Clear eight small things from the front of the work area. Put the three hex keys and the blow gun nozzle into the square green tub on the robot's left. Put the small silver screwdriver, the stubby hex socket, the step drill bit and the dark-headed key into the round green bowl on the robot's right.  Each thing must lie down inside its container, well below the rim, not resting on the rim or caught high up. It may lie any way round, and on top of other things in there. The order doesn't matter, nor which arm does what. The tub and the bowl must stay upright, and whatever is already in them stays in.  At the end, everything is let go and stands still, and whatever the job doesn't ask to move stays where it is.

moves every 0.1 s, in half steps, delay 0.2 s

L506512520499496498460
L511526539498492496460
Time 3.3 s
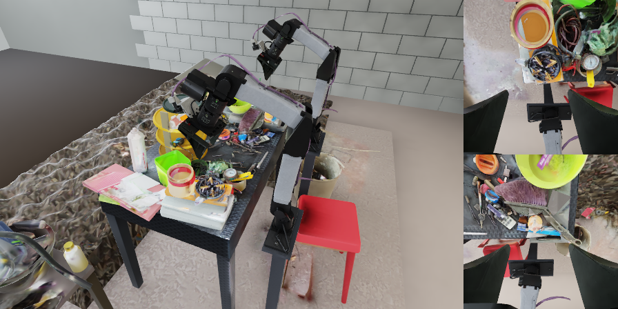C536 R543626593455587521539499592087 L476627431457588518540501592078

L520544573498484496460
L523552592499476498478
L532560605498468496487
L532564610498460496500
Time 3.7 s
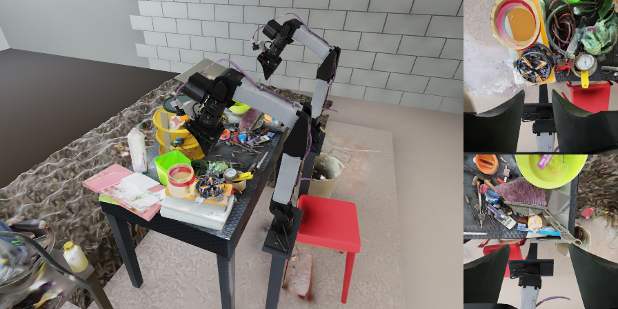C536 R543626593455587521539499592087 L479636442462591516540501592028

L528568614500456496500
L523578619499454494500
L522582620499454494500
L523582623500454496500
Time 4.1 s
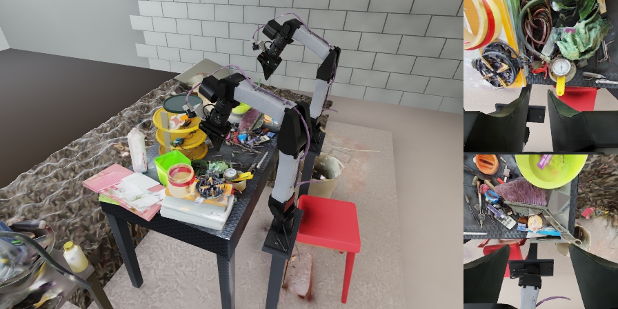C536 R543626593455587521539499592087 L486647462465593508528502596026

L523580623503454496500
L524576628503456496500
L519570632507458496500
L517568637511460499500
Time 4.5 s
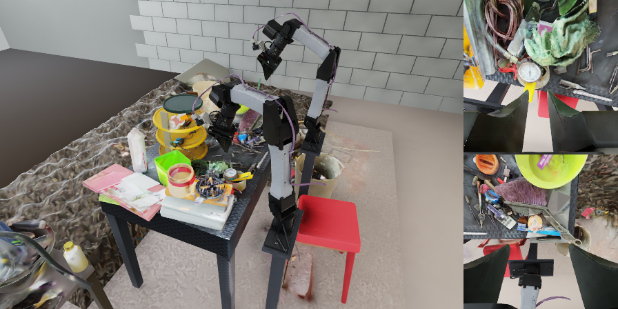C536 R543626593455587521539499592087 L492664482471596497512507599026

L515574623511464494500
L514582614511468490500
L509582586512474485500
L508578568513480482500
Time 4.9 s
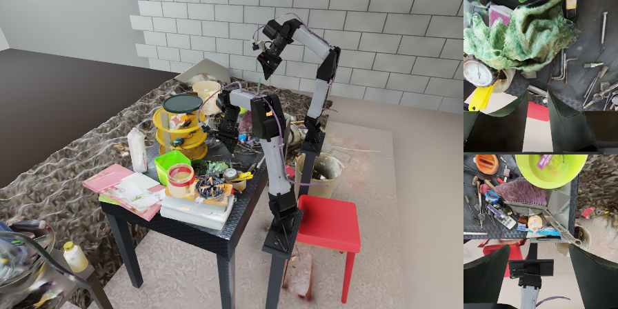C536 R543626593455587521539499592087 L496679500477597492495508600026

L507556544512488485500
L505542527509494486500
L504524516506498490500
L504518507503498492500
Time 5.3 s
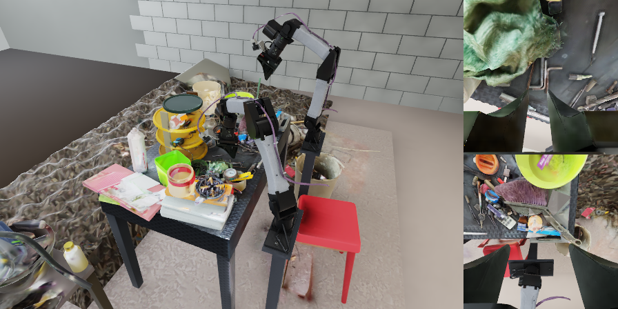C536 R543626593455587521539499592087 L497690508485599495489503599026

L499514503
L496512502
L494510501
L494510501
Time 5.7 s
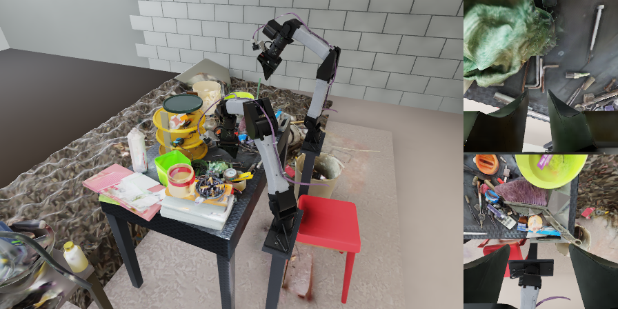C536 R543626593455587521539499592087 L499691508488599496489503599026

L496510500
L496506500
hold
hold
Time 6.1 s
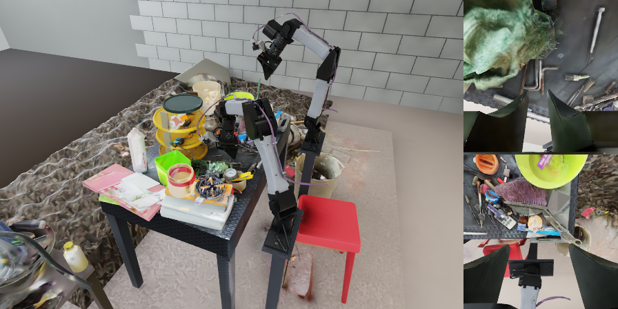C536 R543626593455587521539499592087 L498692508488599496488503599026

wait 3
L502510504
L503520505
L504532503
L505540497
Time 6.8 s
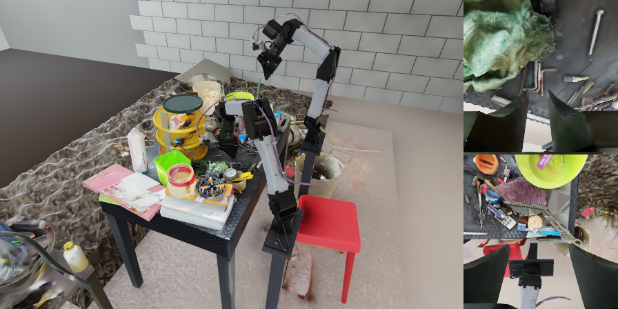C536 R543626593455587521539499592087 L497693509488599497488502599026

L505540497
L505536497
L505528497
L505522497
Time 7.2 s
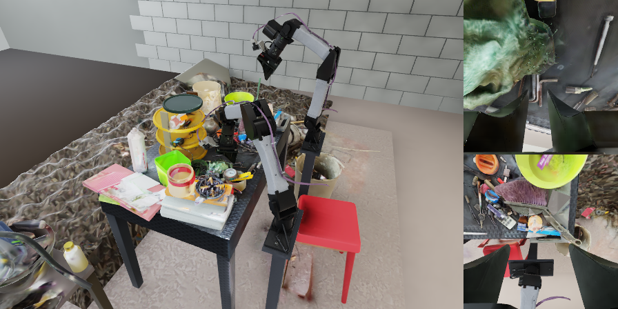C536 R543626593455587521539499592087 L497700509488599497487502599026

L504512498
L505510497
L505510497
L505508497
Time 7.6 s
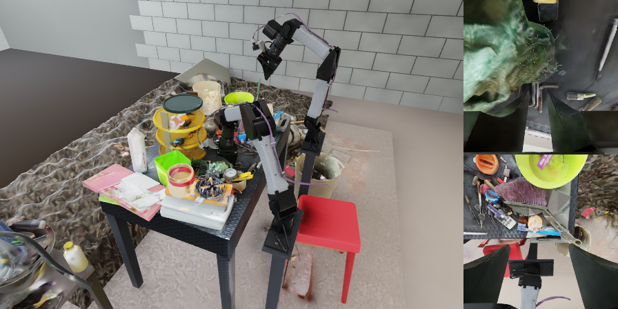C536 R543626593455587521539499592087 L497701509488599496487502599026

L505510497
L505510497
L505508497
L505510497
L505510497498502501474
L505512497498502501474
L506512490494502501490
L507510487494502501491
L507510487494502501491
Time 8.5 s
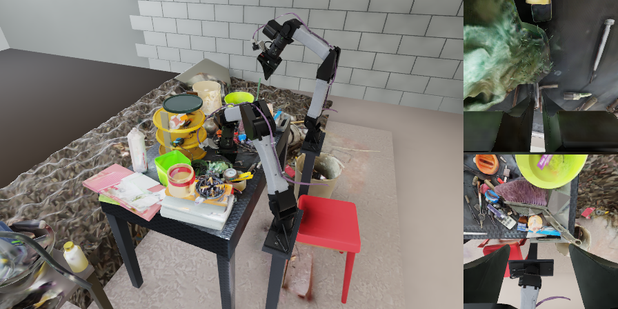C536 R543626593455587521539499592087 L497702510488599499487500599010

L507510487494502501491
L505510488494502501491
L505510488494502501491
L508510489494502501491
L505510488494502501491
L511492490494502501491
L516472492494502501491
L513428495495502507491
L508382503498502517491
L491342523508504528491
L483318529513506534491
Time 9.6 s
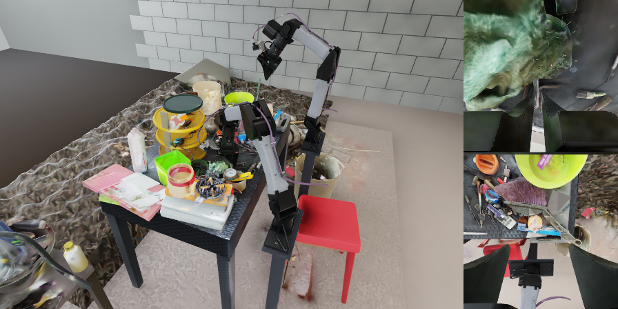C536 R543626593455587521539499592087 L500698505491599489487510599010

L453320513517516536491
L427334495517524536491
L397366468513538534491
L369388444510548528491
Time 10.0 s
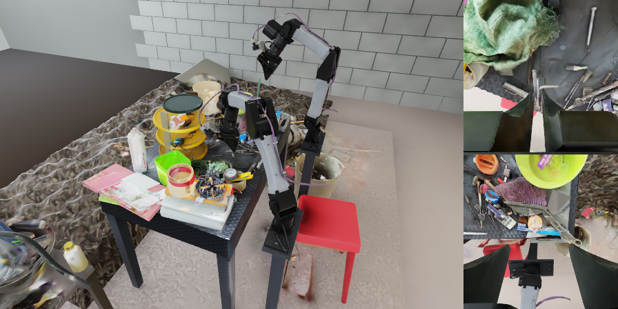C536 R544626593455587521539499592087 L496677508478597492491506599010

L350410429508556528491
L349422427507564526491
L363432427505570522491
L374442426503574519491
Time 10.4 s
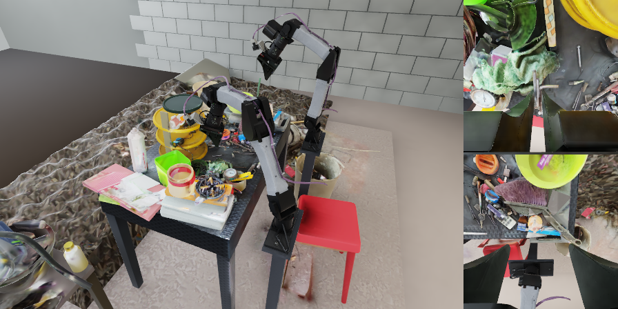C536 R544626593455587521539499592087 L472669499468595502509501600010

L381448431504574516491
L384446438507572517491
L397446459508566516491
L409458473508560516491
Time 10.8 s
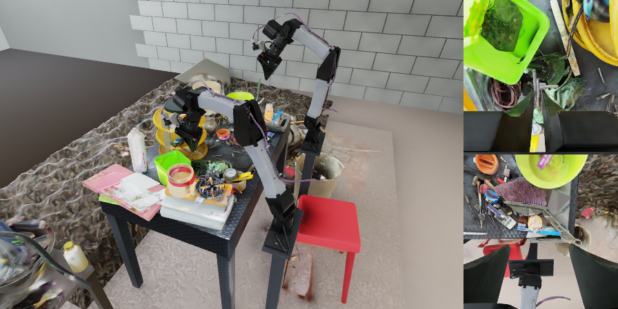C536 R544626593455587521539499592087 L451665484466593512536501593010

L437472488506550511491
L459476494505540509491
L477472503506528508491
L490468507506520508491
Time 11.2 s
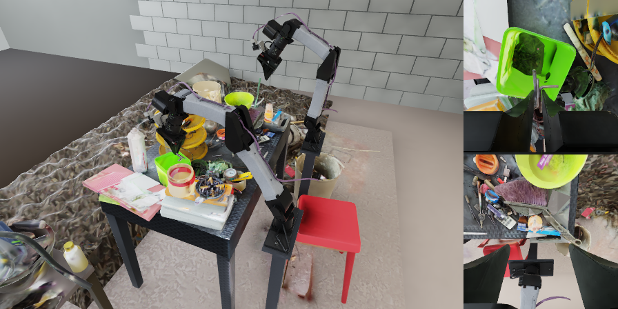C536 R544626593455587521539499592087 L437664479466591522556500583010

L496468509505512506491
L497470508505510506491
L495470507505506506491
L495472507505506506491
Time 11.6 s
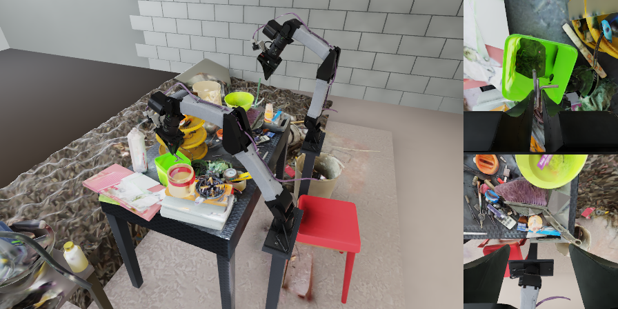C536 R544626593455587521539499592087 L437664479467591524560500580010

L496476505504504507491
L499488503
L500490500
L500490500
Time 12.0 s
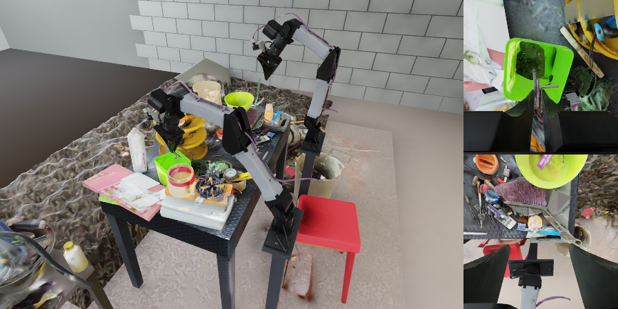C536 R544626593455587521539499592087 L436662480466590527562500579010

L500492500
L500492500
L500492500
L502492499
L502492499
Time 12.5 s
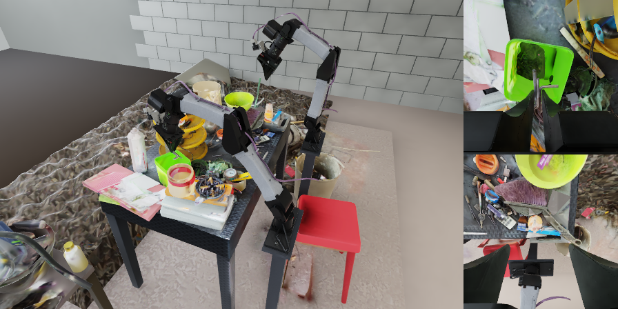C536 R544626593455587521539499592087 L436661480466590527562500578010

L502494499
L502492499
L504494498
L504496498
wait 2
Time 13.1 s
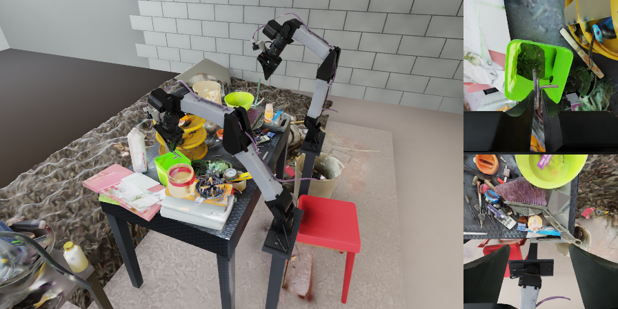C536 R544626593455587521539499592087 L436660480465590527562500578010

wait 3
L488524504
L478546509504502503491
L479584507
L487612500
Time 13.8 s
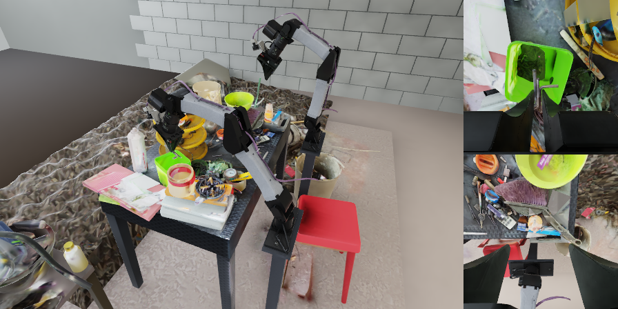C536 R544626593455587521539499592087 L434663481463588529562501578010

L497616495
L503610494
L506586495
L506568495
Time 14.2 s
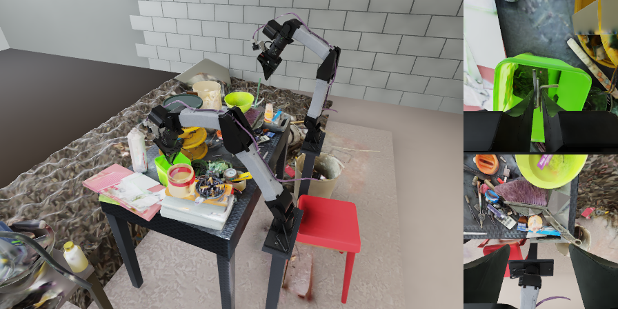C536 R544626593455587521539499592087 L432684482463588529562500578010

L503544496
L503534496
L501522497
L501516497
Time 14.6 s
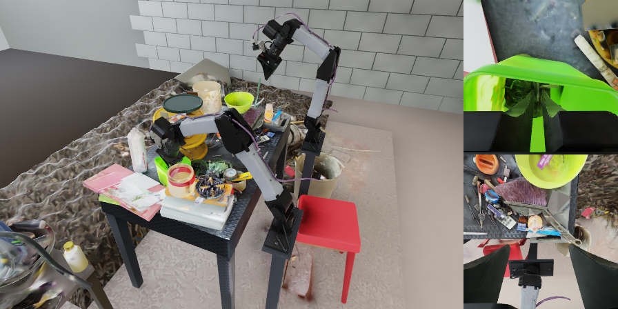C536 R544626593455587521539499592087 L432691481463588529562500578010

L501512497
L499512498
L501512497
L501512497
L501512497
L499510498
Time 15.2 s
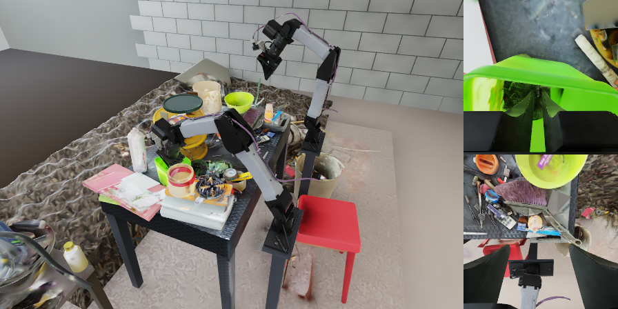C536 R544626593455587521539499592087 L433692481463588529562500578010

L499510498
L500510500
L500510500
L500508500
L500508500
L500508500
L500508500
L500506500
hold
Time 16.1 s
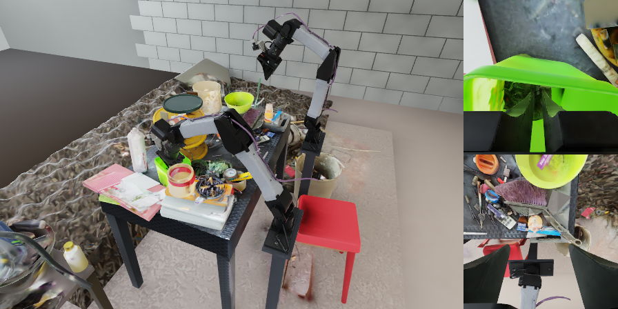C536 R544626593455587521539499592087 L433692481464589529563500578010

hold
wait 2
L500498500501500502514
L498498501501500502514
L500500500501500502511
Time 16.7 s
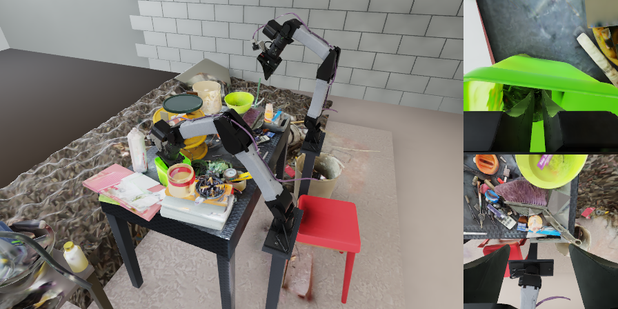C536 R544626593455587521539499592087 L433693481464589529563500578012

hold
hold
L504500498
L502472499
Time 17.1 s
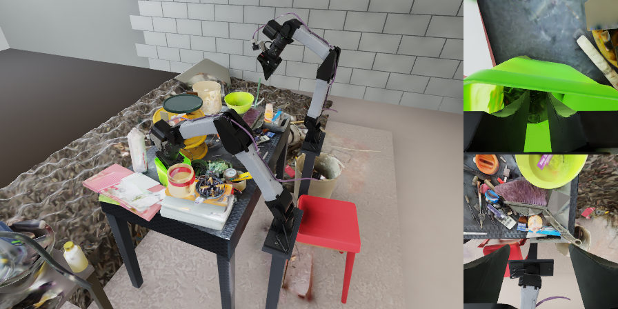C536 R544626593455587521539499592087 L432693481464588529563500578023

L502446499
L498396501
L482346509505500509500
L479324516507502514500
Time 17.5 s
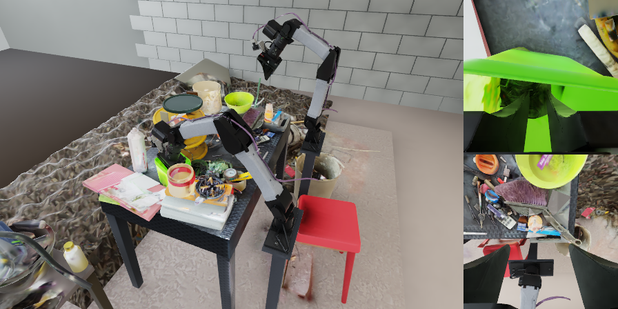C536 R544626593455587521539499592087 L436691479469592526563499578023

L485334515507504514500
L517380516505516509500
L541424522502526504500
L591476527495544496500
